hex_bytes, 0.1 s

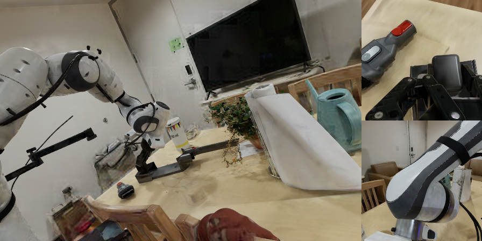R -369 365 1054, -69 70 21, 33 3 94, 42. Camera 433, -9 22 97, 92 39 0

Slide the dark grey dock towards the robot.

800800800800800800FC4
